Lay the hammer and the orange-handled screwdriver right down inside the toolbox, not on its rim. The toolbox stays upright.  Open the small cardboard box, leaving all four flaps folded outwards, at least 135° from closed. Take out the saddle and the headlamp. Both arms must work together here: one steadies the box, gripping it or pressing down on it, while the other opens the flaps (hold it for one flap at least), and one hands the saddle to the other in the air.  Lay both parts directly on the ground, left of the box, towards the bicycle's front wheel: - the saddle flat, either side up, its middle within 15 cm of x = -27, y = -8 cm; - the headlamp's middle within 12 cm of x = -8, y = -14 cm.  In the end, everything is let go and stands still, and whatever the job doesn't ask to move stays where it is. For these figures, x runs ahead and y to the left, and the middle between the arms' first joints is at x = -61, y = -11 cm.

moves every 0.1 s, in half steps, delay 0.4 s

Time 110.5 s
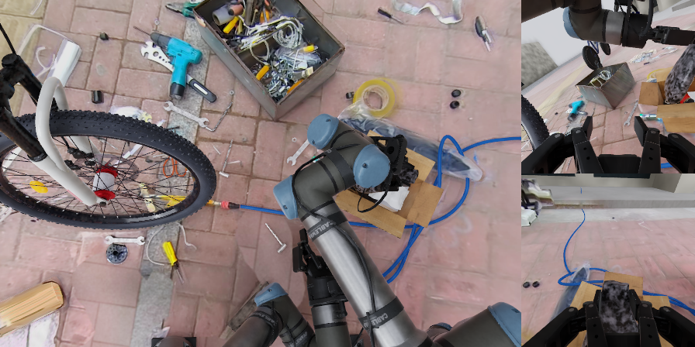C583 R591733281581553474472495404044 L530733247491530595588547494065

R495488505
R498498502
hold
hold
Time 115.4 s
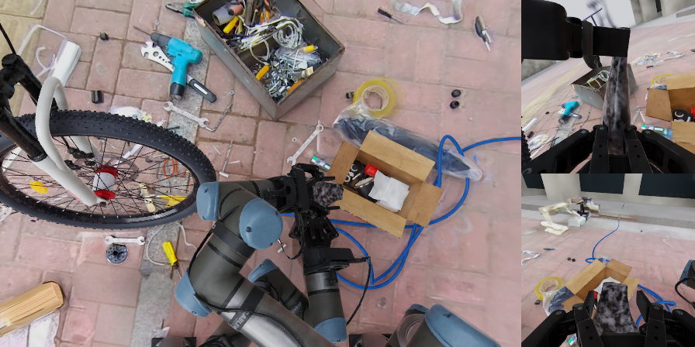C583 R540715268588546508512494401071 L528738264492530595592539495017

R500502500
R492478501
R476426501
R461376499
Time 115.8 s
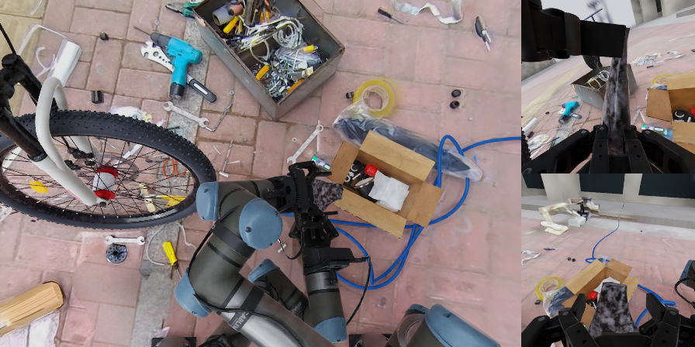C583 R540715268588546508512494401087 L528738264492530595592539495017

R466384494
R483438495
R496484499
hold
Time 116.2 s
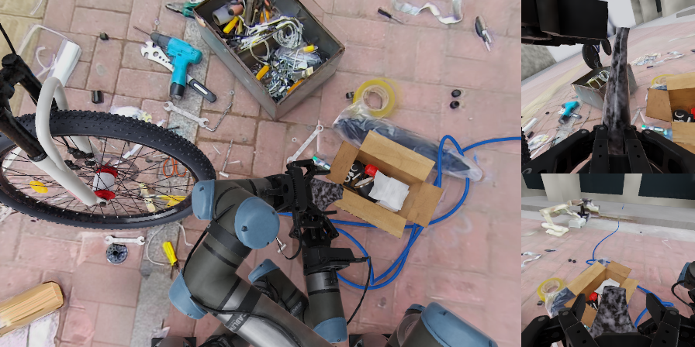C583 R537708268588546508512494401087 L528738264492530595592539495017

hold
hold
hold
L498502500
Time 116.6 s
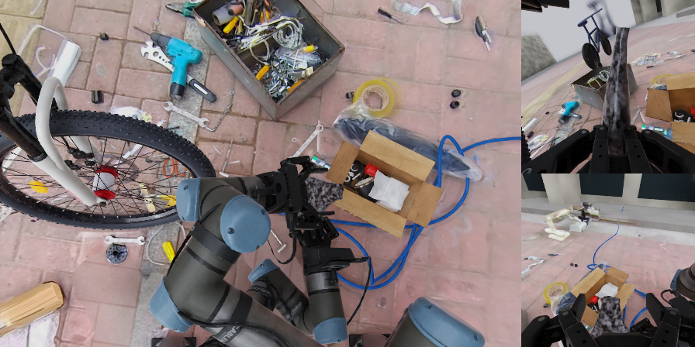C583 R534696268588546508512494401087 L528738264492530595592539495017

L498506500496500503490
L496514499493498503490
L493522497487496507490
L489526494485494507490
L484532493482494512490
L480536490480492512490
L475540484476490515490
L470540479477488517490
L465540474475488519490
